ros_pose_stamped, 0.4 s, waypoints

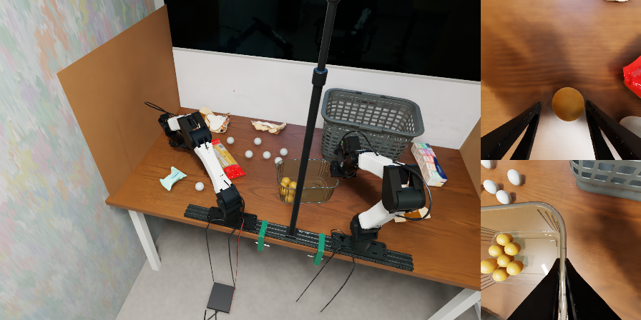R 282 -136 122, 47 25 -85, 27 -95 -13, 7. L 400 615 26, 52 -5 -85, -5 -100 3, 60. Camera -691 41 1022, 71 18 -68, 25 -97 0
right_pose: {position: {x: 0.2822, y: -0.1358, z: 0.1220}, orientation: {x: -0.954, y: -0.116, z: -0.259, w: 0.100}}
right_gripper: {position: 0.0070}
left_pose: {position: {x: 0.4000, y: 0.6146, z: 0.0264}, orientation: {x: 0.962, y: -0.019, z: 0.270, w: 0.022}}
left_gripper: {position: 0.0601}

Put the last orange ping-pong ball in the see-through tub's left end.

right_pose: {position: {x: 0.2797, y: -0.1367, z: 0.1191}, orientation: {x: -0.956, y: -0.116, z: -0.251, w: 0.098}}
right_gripper: {position: 0.0000}
left_pose: {position: {x: 0.4051, y: 0.6124, z: 0.0249}, orientation: {x: 0.963, y: -0.022, z: 0.269, w: 0.012}}
left_gripper: {position: 0.0531}
